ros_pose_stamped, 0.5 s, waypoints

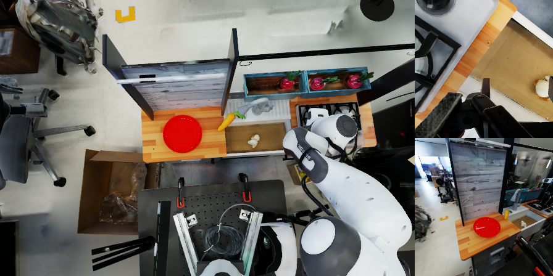R 524 -352 98, 6 8 -100, -63 78 2, 59. Camera 385 40 1118, 14 -1 -99, -4 -100 0
pose: {position: {x: 0.5241, y: -0.3519, z: 0.0982}, orientation: {x: -0.333, y: 0.942, z: 0.026, w: 0.040}}
gripper: {position: 0.0591}

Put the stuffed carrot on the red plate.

pose: {position: {x: 0.5298, y: -0.1642, z: 0.1138}, orientation: {x: 0.014, y: 0.993, z: 0.023, w: 0.114}}
gripper: {position: 0.0585}
